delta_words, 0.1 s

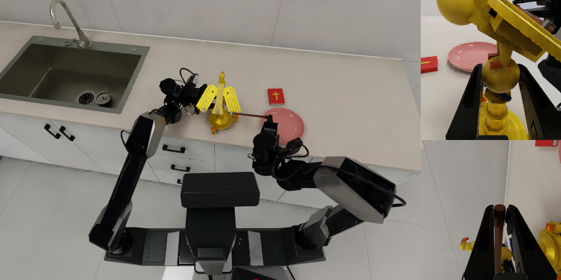R 181 637 445, 24 12 96, -1 99 -12, 11. L 20 669 547, 95 -8 -29, -29 0 -96, 36. Camera 798, -2 87 50, 100 2 0

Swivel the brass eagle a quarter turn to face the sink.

R right 10 up 1 near 2 tipaway 0 close 11 L right 1 near 1 tipaway 0 close 36
